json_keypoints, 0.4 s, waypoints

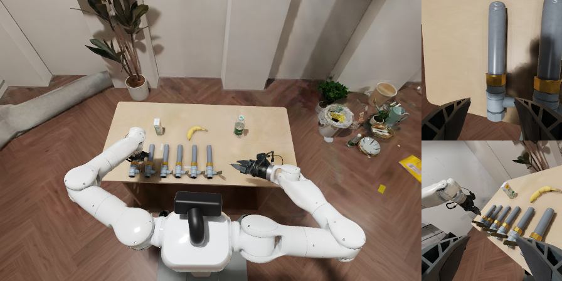R 362 -151 257, 36 89 -28, 62 -45 -64, 60. L 430 409 97, 5 30 -95, 7 -95 -29, 55. Camera -153 -35 1273, 54 1 -84, 6 -100 2
{"right": {"points": [319.8, -258.2, 291.0, 337.8, -133.3, 283.0, 387.1, -169.2, 231.5]}, "left": {"points": [424.2, 373.4, 211.5, 432.3, 373.2, 86.0, 426.9, 444.8, 107.9]}}

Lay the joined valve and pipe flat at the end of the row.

{"right": {"points": [318.5, -261.6, 293.3, 335.9, -136.6, 284.7, 387.0, -172.8, 234.8]}, "left": {"points": [424.8, 367.6, 227.1, 431.5, 366.5, 101.5, 426.7, 438.8, 123.4]}}
